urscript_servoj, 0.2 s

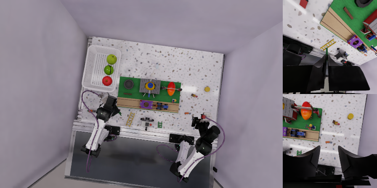R joints -27 47 62 -61 -27 -25, 207 -336 238, 75 12 -66, 15 -99 0, 53. L joints -13 71 70 -81 2 -54, 179 223 180, 14 -7 -99, 64 -76 14, 5. Camera 274 52 1429, 4 1 -100, 13 -99 -1
servoj([-0.4708, 0.8285, 1.0804, -1.0701, -0.4666, -0.4348]) # right
rq_move(98) # right
servoj([-0.2315, 1.2309, 1.2211, -1.4120, 0.0420, -0.9393]) # left
rq_move(241) # left

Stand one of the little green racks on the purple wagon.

servoj([-0.4956, 1.2597, 1.1922, -1.1980, -0.3001, -0.9135]) # left
rq_move(255) # left
